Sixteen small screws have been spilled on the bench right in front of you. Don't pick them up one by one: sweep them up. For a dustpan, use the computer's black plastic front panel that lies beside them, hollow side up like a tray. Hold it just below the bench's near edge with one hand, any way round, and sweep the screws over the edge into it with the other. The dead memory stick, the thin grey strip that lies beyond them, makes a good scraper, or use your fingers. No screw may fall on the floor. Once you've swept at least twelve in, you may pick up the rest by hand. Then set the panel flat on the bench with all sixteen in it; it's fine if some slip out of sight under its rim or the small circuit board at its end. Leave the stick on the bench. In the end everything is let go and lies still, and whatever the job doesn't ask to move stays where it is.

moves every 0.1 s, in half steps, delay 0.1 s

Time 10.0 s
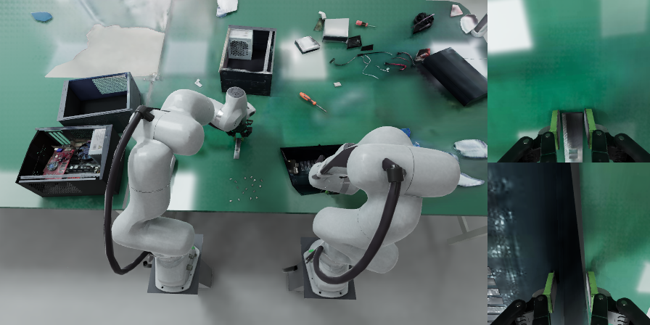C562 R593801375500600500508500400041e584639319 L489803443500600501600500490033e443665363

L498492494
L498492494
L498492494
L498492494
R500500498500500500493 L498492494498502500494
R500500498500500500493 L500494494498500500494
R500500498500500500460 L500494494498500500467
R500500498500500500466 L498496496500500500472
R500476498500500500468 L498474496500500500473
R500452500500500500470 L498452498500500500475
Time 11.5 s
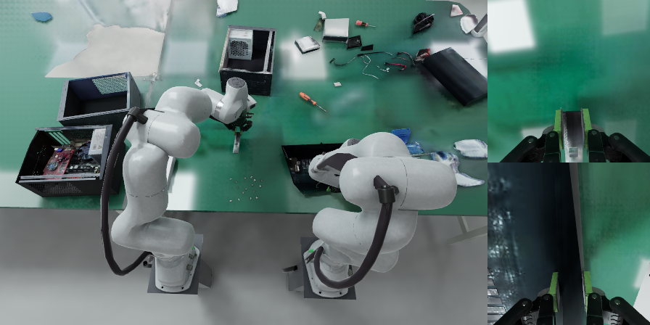C562 R593795374499600498507498400030e578638310 L489789444499600500599501489025e441660358

R496472500 L501434484
R494480496 L501454484
R494480498 L501470484
R496480500 L503472486
R498480502 L503472486
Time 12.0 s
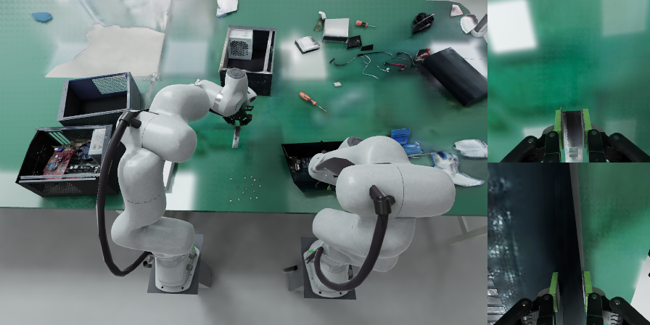C562 R593792374500600498508498400030e575637306 L489779444498600501599502489025e440655352

R500484502 L503468486
R502492500 L503466488
L503464488
R502504498 L503464488
R500506500 L503472488
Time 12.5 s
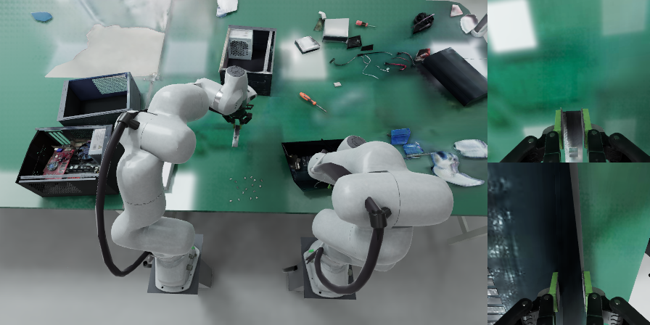C562 R593789374501600500508500400030e573637301 L489776444498600501599502489025e440654351

R500504502 L503478490
R500504504 L505482490
R500504504 L505486490
R500504504 L505486490
R500504504 L505486490
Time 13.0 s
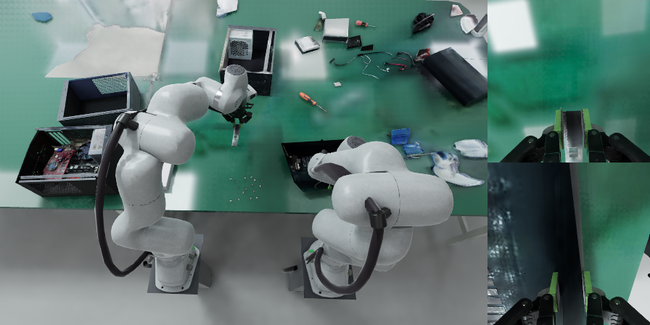C562 R593790374501600500508500400030e573637301 L489774444498600501599502489025e440653350

R498504504 L503486490
R498504504 L499490490
R498504504 L497496490
R498504504 L497500492
R498504504 L498502496
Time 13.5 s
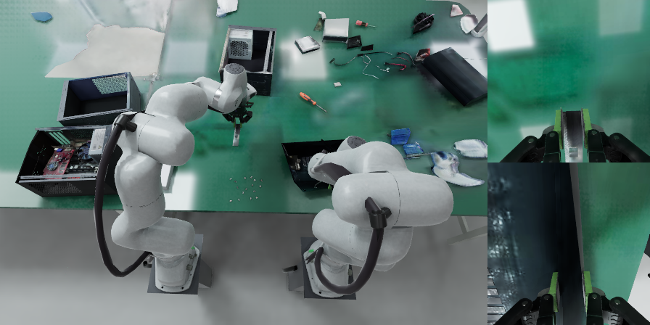C562 R593790374501600500508500400030e573637301 L489772443500600500600500490025e439652349

R498504504
R500502504 L500502504
R500502504 L502502504
L502502504
L502502504
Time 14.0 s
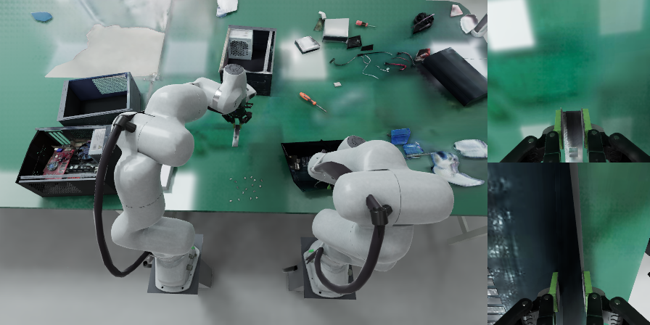C562 R592790374500600499508499400030e573637302 L489773442500600500600500490025e439652348

L502502504
L502502504
L502502504
hold
L500502502e500502502
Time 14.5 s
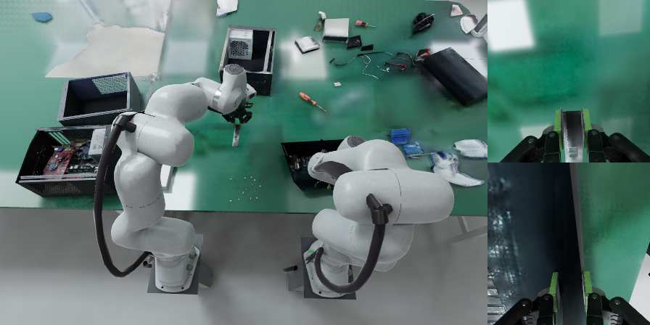C562 R593790374500600499508499400030e573637302 L489772442500600500600500490025e439652348

L500500500e500500500
Le500500500
Le500500500
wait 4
R476500502
R452500505
R422500505
R400500505502504500490
R388500504
R388498498
R391498491
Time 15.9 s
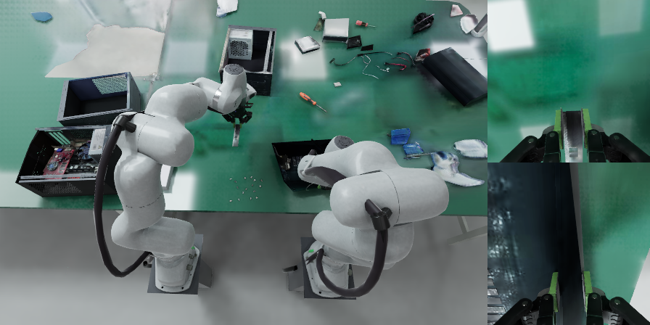C562 R580791375500600500509500400030e571637302 L489772442500600500600500490025e439652348

R393498487502506500490
R421496489502506500490
R423494485502506500490
R419494482502506500490
R408494476502506500490
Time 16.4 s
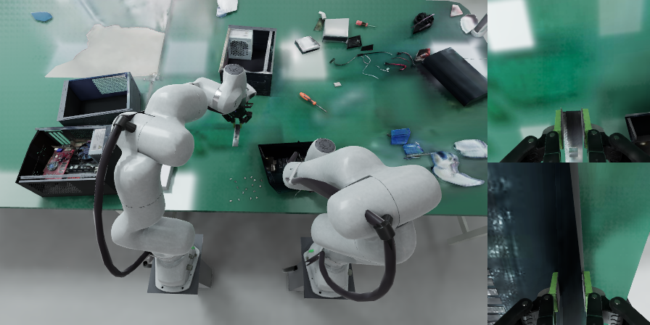C562 R564791373500600500509500400030e569638300 L489772442500600500600500490025e439652348

R424494479
R424492473
R422492467502506500490
R413492462502506498490
R430492469502506498490
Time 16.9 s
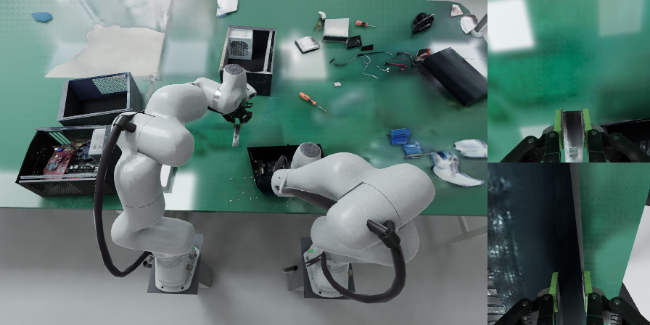C562 R550792368499600499508499400030e567638297 L489772442500600500600500490025e439652348

R431492463502506498490
R431490457502506498490e484508445
R422490447504506498490e484508439
R439490458504506498490
R443488452504506498490
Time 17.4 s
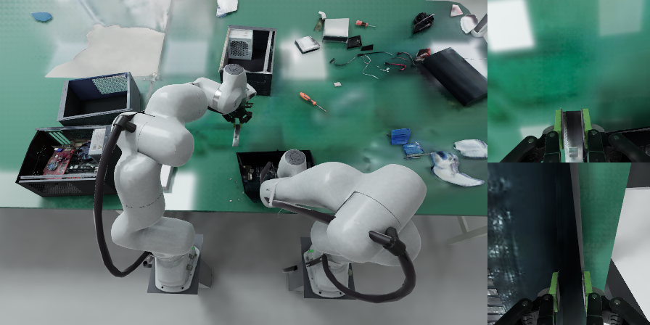C562 R536793361498600499507499400030e565639294 L489772442500600500600500490025e439652348

R444486448504506498490
R436486440504506498490
R451486453506504496490
R452484447506504496490e496512418
R452484441506506496490e500514414
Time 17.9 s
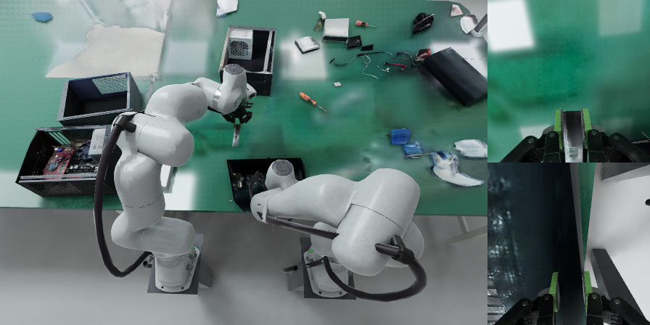C562 R525793351498600499506499400030e564639290 L489772442500600500600500490025e439652348

R447486429504506496490
R460486445506506496490
R464486440506506496490 L510506493500510500490
R465486434504506496490 L517512487500520500490
R461488423504506496490 L527516480500526500490
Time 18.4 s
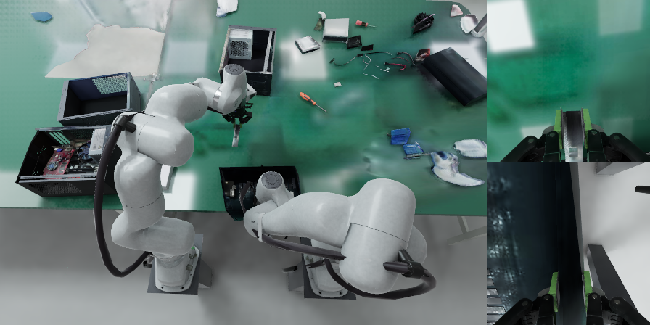C562 R517793340498600499505499400030e564640283 L489773442500600500599500488025e439652348

R468486438506504496490e516520413 L525514484502520500490
R471486434506504498490e523524404 L527516486502522500490
R473486430506506498490 L527518486502526502490
R472488420506506498490 L531522484502532502490
R480488439508506495490 L525518488504526502490
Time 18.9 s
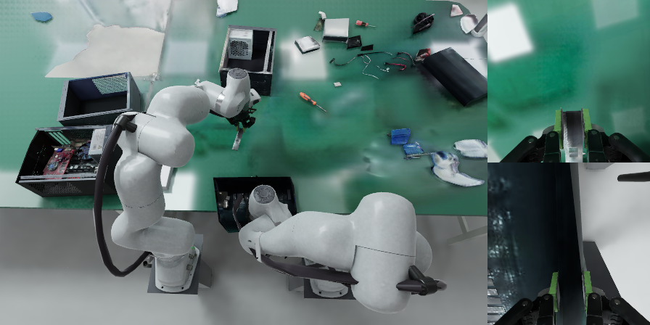C562 R510793327498600498504498400030e566642276 L494775437501600499596498473025e440652348

R481488433508504495490 L527522490504526502490
R485488429506506498490 L527524490504528504490
R482490415506506498490 L531526488504534504490
R487490435506506498490e548532414 L526524494504526504490
R489490431508504497490e554536410 L528526494504528504490
